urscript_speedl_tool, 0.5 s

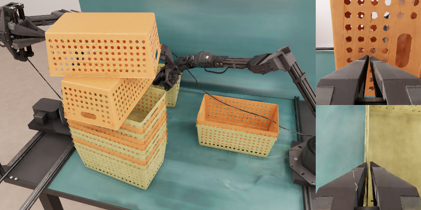R -37 670 1055, -78 59 21, 16 -13 98, 2. L -315 311 734, 96 10 -25, -10 99 0, 0. Camera 807, -2 60 80, 100 4 0

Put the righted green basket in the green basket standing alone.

speedl(in_tool([-0.002, -0.001, 0.000, 0.00, 0.01, -0.01]), a=5) # right
rq_move(158) # right
speedl(in_tool([0.000, 0.000, 0.000, 0.00, 0.00, 0.00]), a=5) # left
rq_move(255) # left
